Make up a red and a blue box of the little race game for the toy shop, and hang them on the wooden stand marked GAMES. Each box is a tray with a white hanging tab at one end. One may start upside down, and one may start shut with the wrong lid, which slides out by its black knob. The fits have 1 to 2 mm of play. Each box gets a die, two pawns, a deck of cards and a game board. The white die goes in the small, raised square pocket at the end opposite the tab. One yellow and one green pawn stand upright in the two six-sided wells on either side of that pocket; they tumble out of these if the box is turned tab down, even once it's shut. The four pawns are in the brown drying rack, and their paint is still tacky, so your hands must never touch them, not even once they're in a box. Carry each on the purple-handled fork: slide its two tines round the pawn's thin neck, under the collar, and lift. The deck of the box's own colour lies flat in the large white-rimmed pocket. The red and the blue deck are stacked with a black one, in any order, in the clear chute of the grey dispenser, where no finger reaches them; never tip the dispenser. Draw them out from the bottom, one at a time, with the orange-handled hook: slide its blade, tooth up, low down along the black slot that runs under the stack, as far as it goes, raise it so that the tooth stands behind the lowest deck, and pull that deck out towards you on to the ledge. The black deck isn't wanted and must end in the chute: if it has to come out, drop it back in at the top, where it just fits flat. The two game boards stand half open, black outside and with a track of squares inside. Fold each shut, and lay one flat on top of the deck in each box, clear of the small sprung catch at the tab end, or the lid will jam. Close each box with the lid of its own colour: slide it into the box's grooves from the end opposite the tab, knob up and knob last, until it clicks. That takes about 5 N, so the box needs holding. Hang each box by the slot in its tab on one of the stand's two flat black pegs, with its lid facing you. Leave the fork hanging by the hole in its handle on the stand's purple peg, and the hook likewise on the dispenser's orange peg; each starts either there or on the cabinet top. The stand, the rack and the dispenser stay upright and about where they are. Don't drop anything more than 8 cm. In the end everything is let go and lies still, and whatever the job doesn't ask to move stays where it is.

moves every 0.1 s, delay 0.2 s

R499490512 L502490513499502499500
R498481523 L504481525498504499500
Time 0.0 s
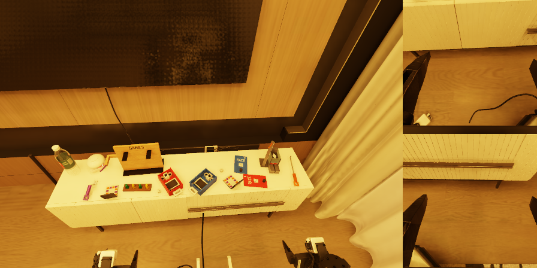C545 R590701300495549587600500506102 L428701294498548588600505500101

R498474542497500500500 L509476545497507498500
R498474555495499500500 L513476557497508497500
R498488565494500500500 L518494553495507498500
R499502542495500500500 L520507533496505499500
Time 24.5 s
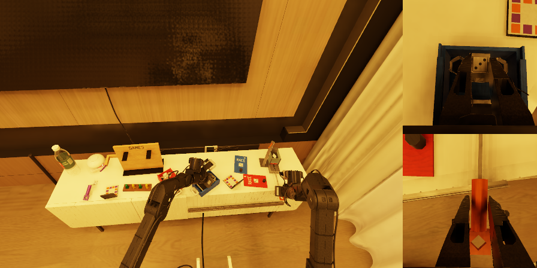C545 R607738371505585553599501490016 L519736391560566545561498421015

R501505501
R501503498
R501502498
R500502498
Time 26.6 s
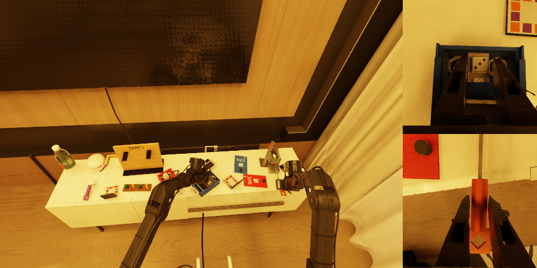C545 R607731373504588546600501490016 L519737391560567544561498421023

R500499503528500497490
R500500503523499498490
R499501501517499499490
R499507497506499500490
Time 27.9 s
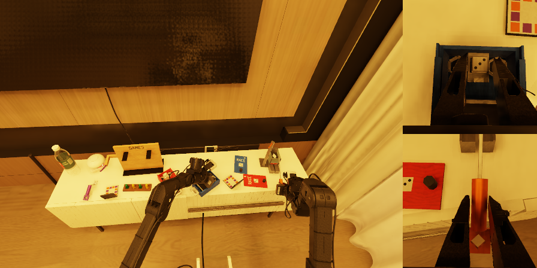C545 R608729376506558581600503491016 L519737391560567544561498421023

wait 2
R500500498491500500490 L500483501
R500500496481499501490 L499467501501499499500
R502495497477498502490 L478461501502495497500
R505491498477499502490 L457463499502492495500
R505495498480500501490 L436475496500489496517
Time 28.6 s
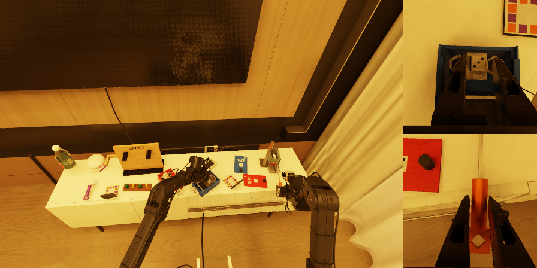C545 R608732373504573568600502492016 L518731391560566545561498421023

R504500499485500501490 L427482494499488496517
R503507501492500500490 L427484491500488496510
R503512502 L427481492501488496500
R501514498 L427480492502488496500
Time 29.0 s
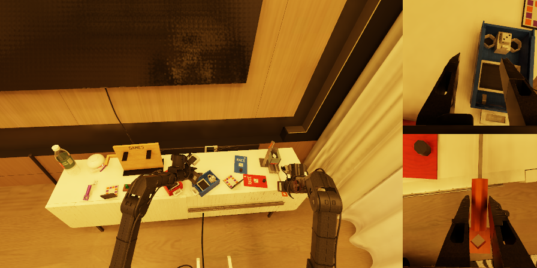C545 R609730372503587549600501493016 L495720389557561555572495430039

R499511497 L427481493502488496500
R497505495500501500490 L427483492503488496500
R495502492 L426484492503489496500
R494501490 L425486492503489497500
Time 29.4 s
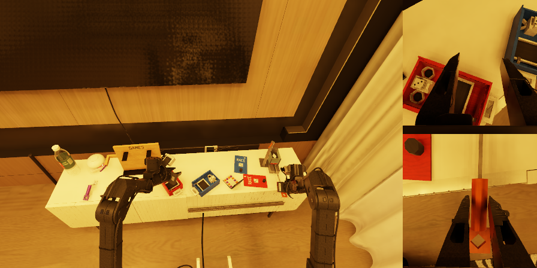C545 R609734372503588548600500493016 L468712386552556565581492442039

R493501490 L425487493504488497500
R493501490 L426490493505489498500
R493502490 L425492492505489498500
R497504495 L424498492504489499500
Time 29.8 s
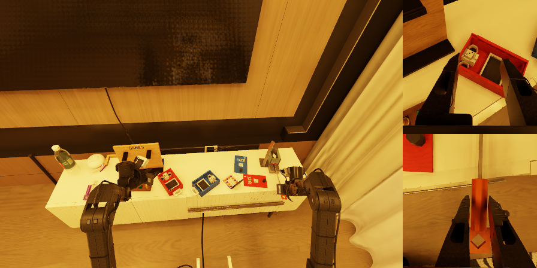C545 R608734369504588548600500492016 L440707382546549574588490453039

R501506501500499501490 L424503492504489499500
R504508505 L424509491504490499500
R504509507 L424514490504491500500
R503511508 L425518491504491501500
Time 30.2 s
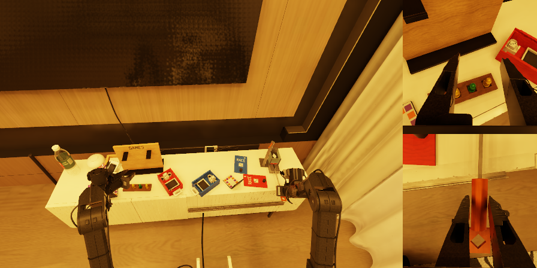C545 R607735368504588548600500492016 L412705379537542583593491463039

R502511509499501500490 L426520493505492502500
R502511510 L429528492504492502500
R502511511 L431532492504493502500
R501508507 L437538491503494502500
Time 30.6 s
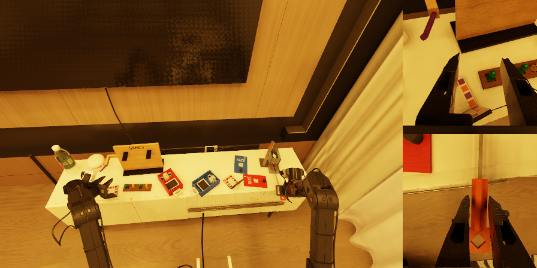C545 R608738370503588548600501493016 L384712374527537589596494473039

R501505502 L441541491503495503500
R501503500 L452538493502496502500
L460534494501496502500
L472524496501497502500
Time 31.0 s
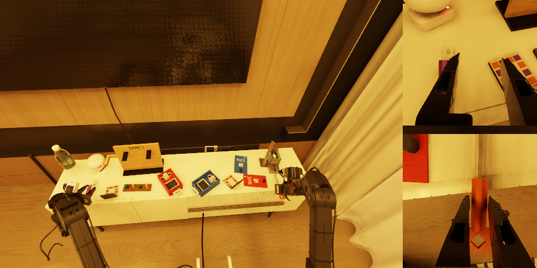C545 R608740373503588548600501493016 L361726370519534592598498481039

L480516498
L489507500
L495501500
hold
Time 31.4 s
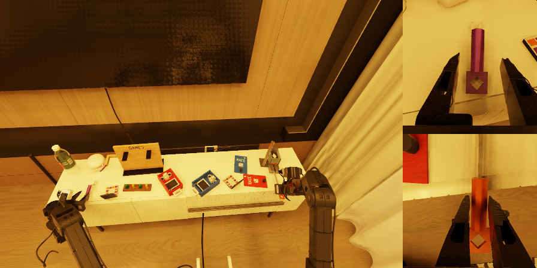C545 R608740373503588547600501492016 L351736369516534593599500483039

hold
L499498500
L499498500
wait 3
R501500511 L504503507
R502501522 L508506514
R504502532 L509507516
R503503535 L509507515
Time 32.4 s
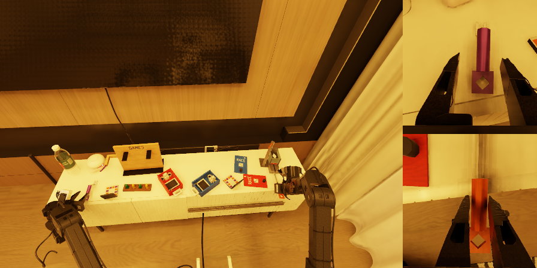C545 R608740375503588547600501492016 L350736370514533593599501484039

R503503533502500499490 L504507512
R503503530 L503507510
R502503523502499500490 L503505507
R501503519503499500490 L503503503
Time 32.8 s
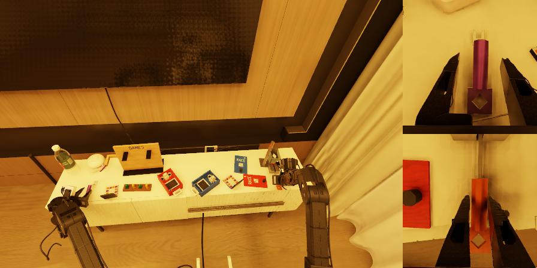C545 R609740387504588548600500492016 L352737375515533593599500484039

R501504514503499500490 L502503501500500500460
R501504513504500500490 L501503500500500500460
R500499508504500500490 L501503500499500499475
R499493503503499500490 L502503500499500499486
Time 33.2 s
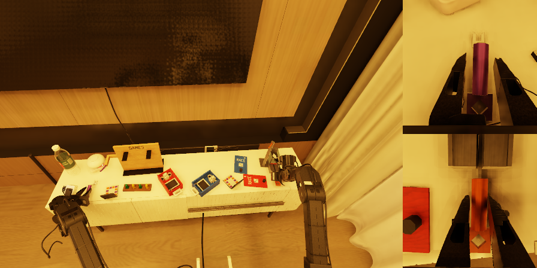C545 R610741394504586551600500492016 L352738376515533593599500484020

R499491500 L502490499499500499486
R499488501503499500490 L503477497499500499486
R499491501 L518464494497503502490
R498495500 L532458491496505504490
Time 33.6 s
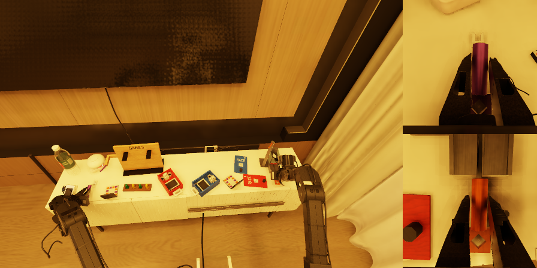C545 R610741395504585553600500492016 L353737376515534593599499484015

R497497491 L547458488493507504490
R497497482 L554462485491508505490
R496497475 L561471485488511505490
R497496474 L564478486487513505490
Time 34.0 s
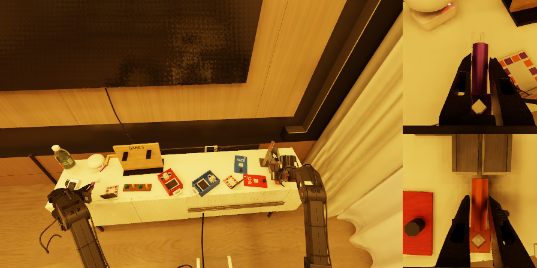C545 R609740393504584554600500492016 L365723372519542589597503477015

R497496473 L566489488487516504490
R496497473 L566495490488518505490
R497497475 L563504490488519504490
R497497477 L560507491489520503490
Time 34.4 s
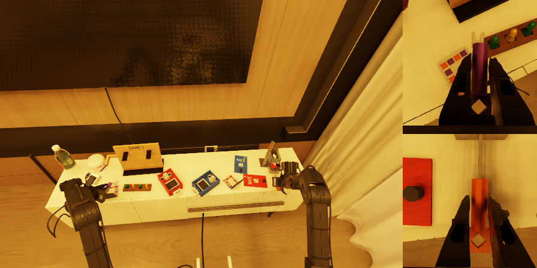C545 R609740384504584554600500492016 L390718367532559574590505457015

R499499486494499501490 L548512495492515501490
R500503494489499501490 L536516499495510500490
R501500502493499500490 L523518502498505500490
R500499504 L516520504
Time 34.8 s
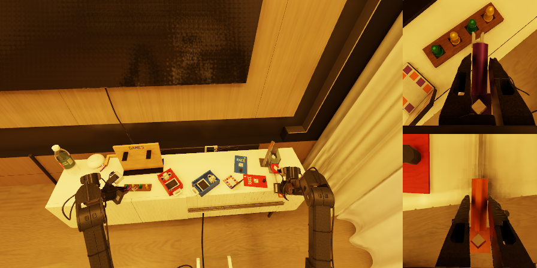C545 R608741375504587548600500492016 L411723365544570556578501438015

L507512503
L503505501
hold
L499498501
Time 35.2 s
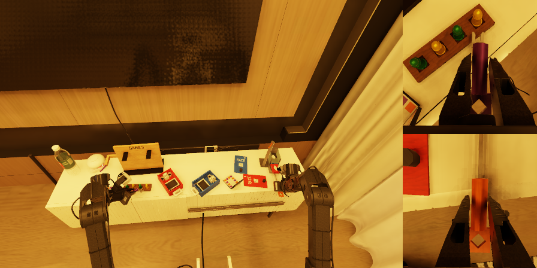C545 R608740376504589545600500492016 L417729366546571554576500435015

hold
hold
hold
R501500511501500500490 L503498506
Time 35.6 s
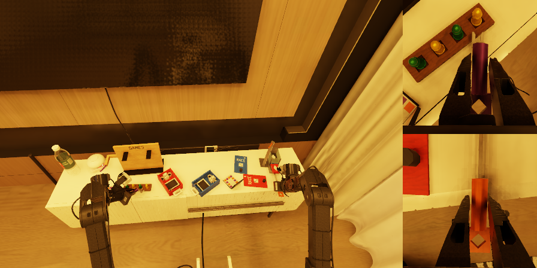C545 R608740376504589545600500492016 L417729366546571554576500435015

R503501521502501500490 L506499511
R503503528503501500490 L509500513
R503505527 L509502511
R503507524502501500490 L508503507
R503507521503500500490 L507503505
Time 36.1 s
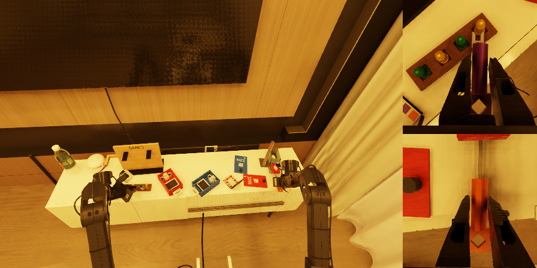C545 R609740384504588548600500492016 L418728370546570555576501435015

R503507518503500500490 L506502505
R503505518504500500490 L506501505
R502503511503501500526 L504501503
R501502504502501500526 L503500502
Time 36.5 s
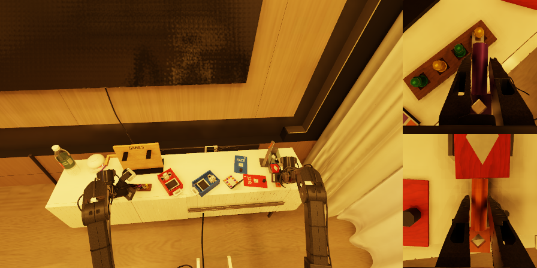C545 R610742392504586551600500493016 L421729372546570554576500435015

R500501500500501500520 L501501500
hold
hold
hold
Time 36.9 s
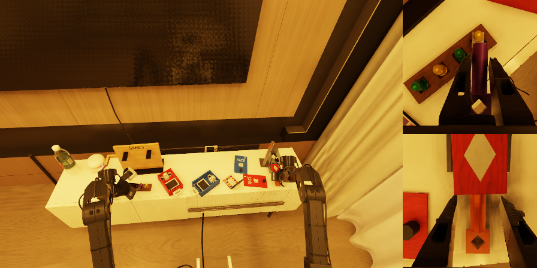C545 R610742394504584554600500492040 L421728373546570554576500435015

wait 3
R500485499
R499468499500499500500
R501460509508499499500
R503455522518499498500
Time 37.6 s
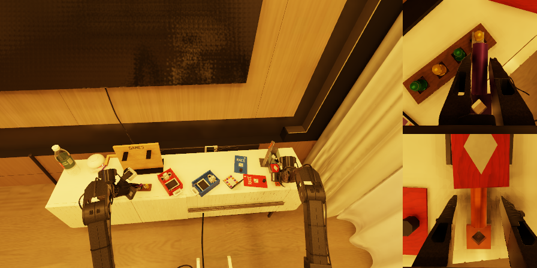C545 R610742392504586550600501491040 L421729373546570554576500435015

R504468520517500497523
R505483512513501497523
R504494505506501499513
R502499500
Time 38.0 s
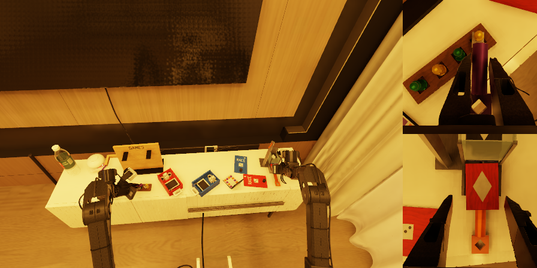C545 R609727400504574567600500493055 L421729373546570554576500435016

R502500499
R502499499
R502499500
R502500499
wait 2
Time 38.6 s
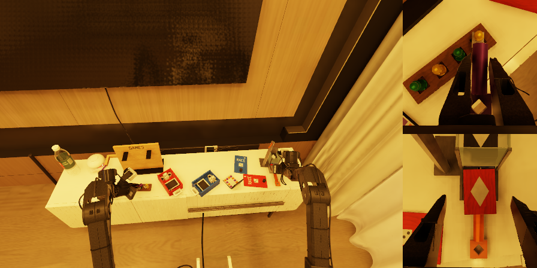C545 R610726401505572569600500492062 L421729373546570554576500435016

hold
hold
R501510506500497500500 L500494499501500499490
R502519512500494500500 L500488499503500500490
R503523514499495500500 L500480500503500500490
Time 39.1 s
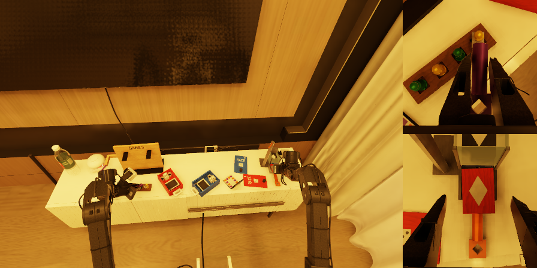C545 R610726400505572569600500493062 L421729373546570554576500435016

R502521512 L500474502503500501490
R501516511 L500468502
R501513510 L500462503
R500509506 L520468506502502500490
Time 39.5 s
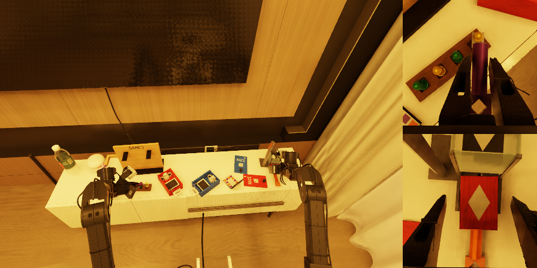C545 R611733405501573569600501497062 L422723372546570555576501435016

R500505503 L541478510501503500490
R499502501500500499464 L557487510500505499490
R499500501500500499464 L560490510500506499490
R499499501500500500477 L559489511500505499490
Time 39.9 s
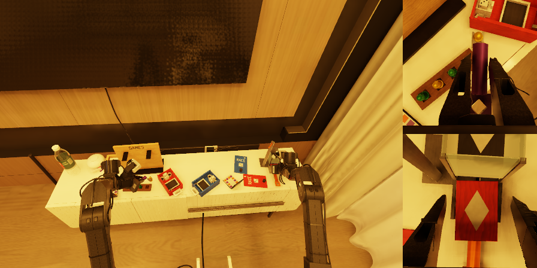C545 R611736407502573568600500497056 L432713375547570554575501434016

R499499501500500500486 L560490511500505499490
R503490495500498500486 L560492511500505499490
R508481489500497500486 L561494511500505499490
R524483473500496500490 L560496511500506499490
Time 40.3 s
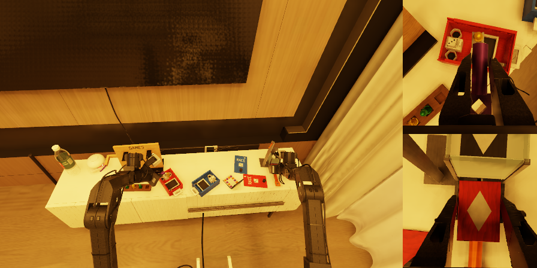C545 R611736407501573568600500498042 L454710380550570551571500430016

R537485461502496499490 L560498511500506499490
R541504458501498499490 L560502512500505499490
R535518463500498499490 L560503512500504499490
R519525478 L559506511500504499490
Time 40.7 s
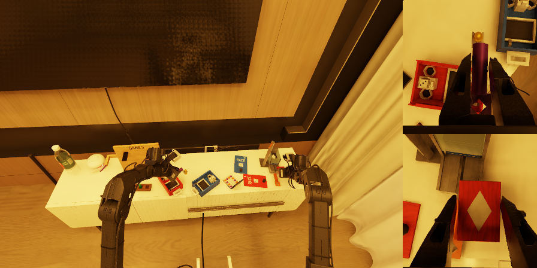C545 R619731397496572569600501506042 L476709384553571547566499425016

R509530487 L557507511501505499490
R502523495 L547508509501504499490
R500517498499501500490 L537507508
R499509499 L523508504
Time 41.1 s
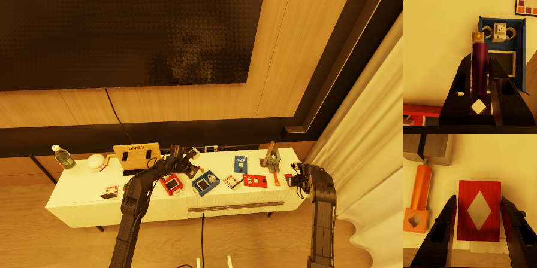C545 R627739390496572569600499507042 L498713389556571543562499421016

R498504500 L515507501501501499490
R498502500 L506503500
R498501500 L502501501
L500499501
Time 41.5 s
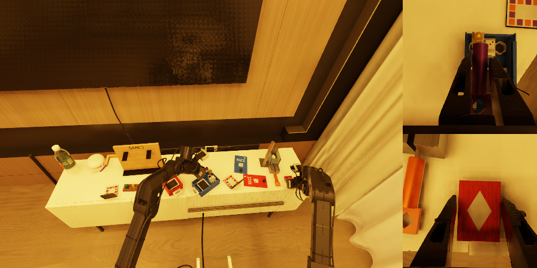C545 R628742390497572569600499506042 L507717390557571541560498420016

L500497502
L500496502
L500497501
hold
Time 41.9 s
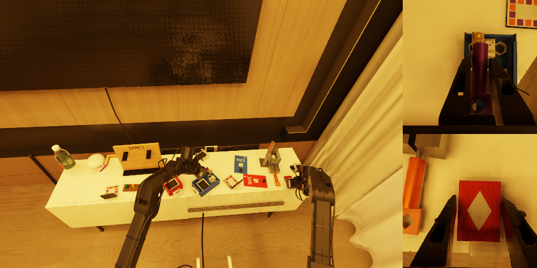C545 R627742390496572569600499506042 L507717390557571542560498420016

hold
R499500499499500500516 L499505501
R499500499499500500516 L497512501500499499490
R499487499500500501512 L496515500
R500474500500499500500 L496515499
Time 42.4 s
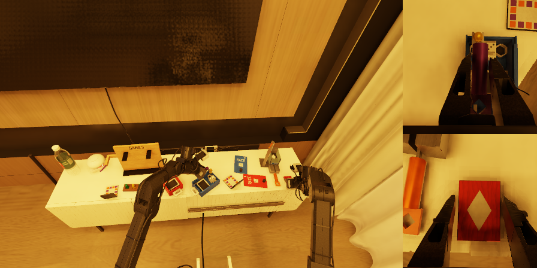C545 R627742390496573569600499506049 L507717390558569543560499420016

R484472499499503500500 L497509501
R469475498497506500500 L499506501
R460485499496506500484 L499506501
R459494500496506500484 L499507500
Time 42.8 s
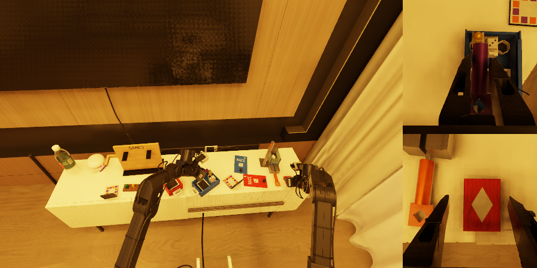C545 R625737388499575566600500502056 L507721390558570543561498420016

R470498500497505500491 L498506500
R477501499497503501500 L498504500
R489501499 L498503500
R496500500 L499503500
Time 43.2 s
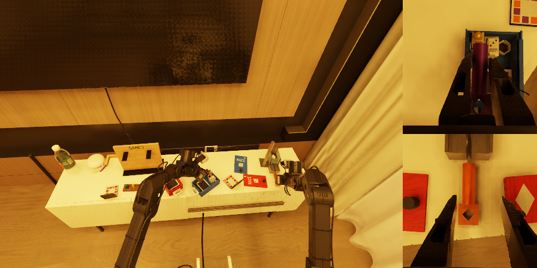C545 R612735387505578562600500493041 L507722390558569543561498421016

L499503500
L499501501
hold
hold
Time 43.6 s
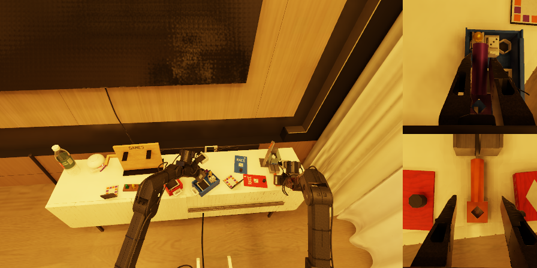C545 R610735387505579561600500492041 L507723390558570542561498421016

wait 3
R501506509500499499500 L499500500
R502513517501498499500 L498500500501499500490
R501515519 L498501500
R500519512 L498502500
R499516510 L499504500
R500514509 L499506499499500501490
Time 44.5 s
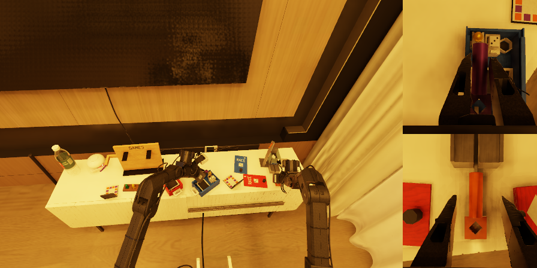C545 R610738392505578562600499493041 L506723390558569543561498421016

R499509506 L500506499
R499505502 L500505500
R499501501 L500505501
L499505501
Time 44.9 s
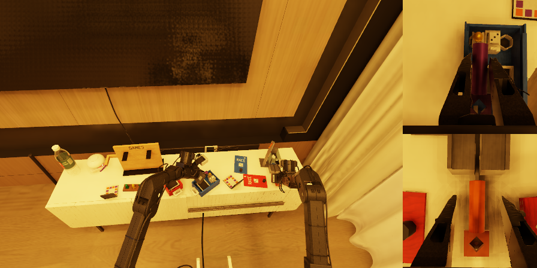C545 R611742394505578562600499493041 L506725389557570542561498421016

L499503501
hold
hold
hold
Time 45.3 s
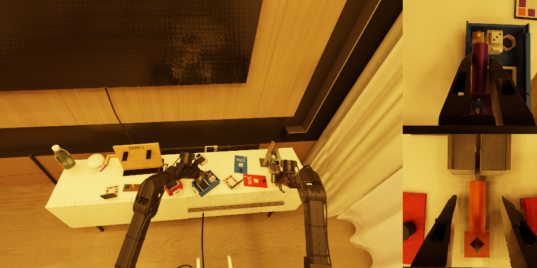C545 R611742394505578562600499493041 L506726390557570542561498421016

hold
R499501500500500501460 L500503499
R499501500500500501460 L501506499
R500501500500500500474 L501508499
R500500500500500500486 L500507500
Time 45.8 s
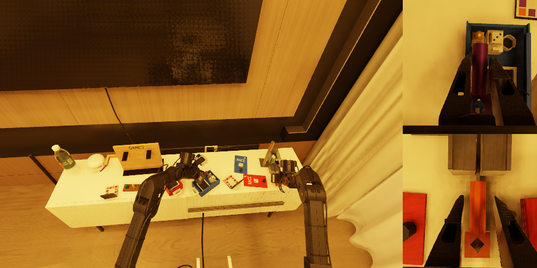C545 R610742394505578562600499493021 L506727390557570543561498421016

R502499501498501500486 L500505500
R504498502497502500486 L500502500
R502495502499501501490 L496498497501500499490
R501491501502500501490 L491496495
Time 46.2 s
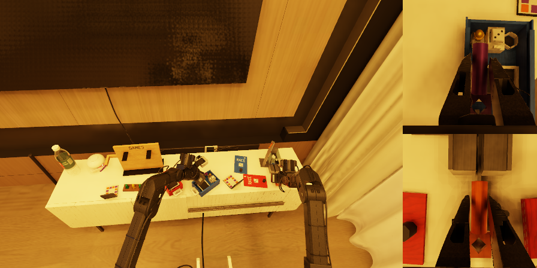C545 R610742395505579561600500493016 L506729390557570542561498421016

R501490501 L488494493
R501489501503500500490 L489492494
R500491501 L493479495
R500494500 L496468496
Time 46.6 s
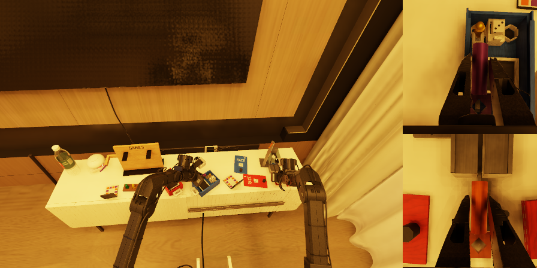C545 R610741395504579561600501493016 L503729388557570543562498421016

R499496491 L477468495500499501490
R499496481 L459472493
R498496475 L442481490499498502490
R498496474 L437488489497497503490
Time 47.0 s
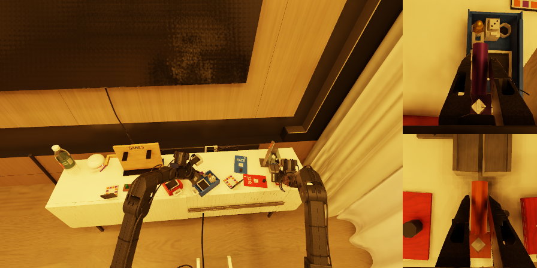C545 R610740393504579562600501493016 L498719385557570543561498421016

R498496473 L438490487498497502490
R498495473 L438490487499497502490
R498495476 L436494487499496502490
R498495478 L437495489500496501490
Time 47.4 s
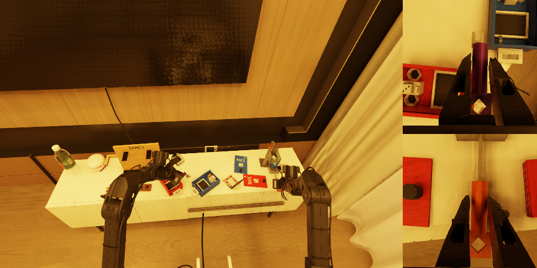C545 R609741383503579562600501493016 L475714380555572542563497423016

R499498488495499500490 L437500488500495501490
R500501496489499500490 L437503487500495500490
R502499513494500500490 L437506487500495500490
R504500522499501500490 L436508488500494501490
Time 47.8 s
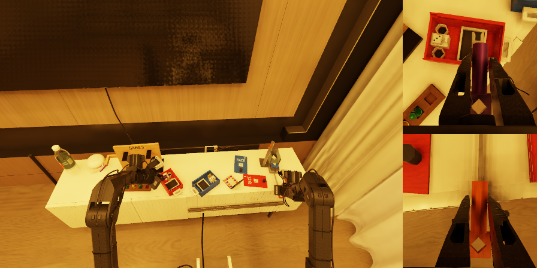C545 R608741376503582557600501493016 L451713375553572545566498425016

R505502527502501499490 L437511488501493500490
R505505527 L437513488501493500490
R504505525503501500490 L440515488501493500490
R504505522504501500490 L443515490501493499490
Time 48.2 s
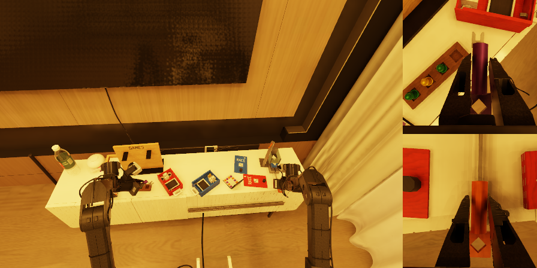C545 R609740384504583555600500493016 L427716369550571549571499430016

R504505518504500499490 L461518495501495499490
R504503518504500499490 L476521501501497500490
R503501512503501499526 L495522505
R502500505502501499526 L503522507
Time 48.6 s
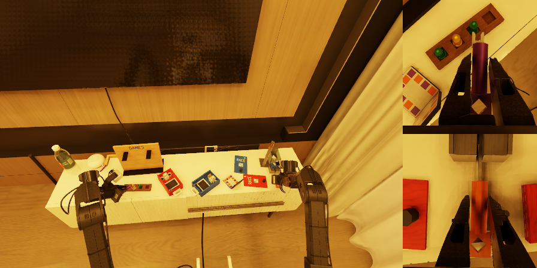C545 R610742392504581559600500493016 L408722366546570554576500435016

R501500501501500500520 L505514505
L504506501
hold
hold
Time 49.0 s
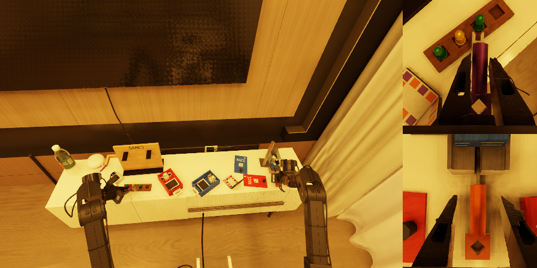C545 R610742394505579561600500493040 L408729368547569555576499435016

hold
R501484499 L505499505
R500469498 L509499510
R501460507504500500500 L510499511
R502455519510500499500 L508499509
